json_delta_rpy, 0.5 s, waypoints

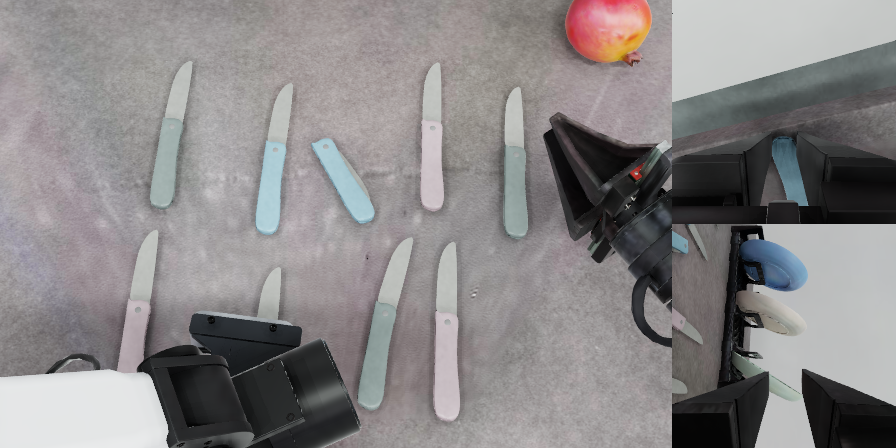R 336 -199 139, 83 56 -1, 1 1 100, 24. L 127 38 13, 14 -5 -99, 27 96 -1, 18. Camera 2 -15 723, 41 -2 -91, -1 -100 2

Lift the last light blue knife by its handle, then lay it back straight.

{"right": {"grip": 0.28}, "left": {"position": {"x": 4.4, "y": -1.7, "z": -0.3}, "rotation": {"roll": -0.1, "pitch": -1.5, "yaw": 0.0}, "grip": 0.38}}
